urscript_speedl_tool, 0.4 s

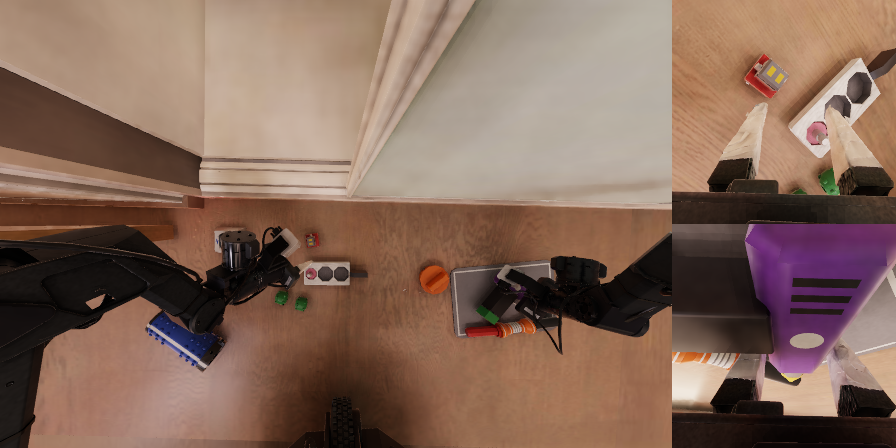R 528 568 -218, 23 95 -22, 64 2 77, 44. L -90 515 -99, 57 81 16, 66 -33 -67, 45. Camera 605, 0 100 -3, 100 0 0

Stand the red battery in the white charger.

speedl(in_tool([0.000, 0.000, 0.000, 0.00, 0.00, 0.00]), a=5) # right
rq_move(255) # right
speedl(in_tool([0.025, -0.003, -0.002, 0.33, -0.28, -0.57]), a=5) # left
rq_move(136) # left
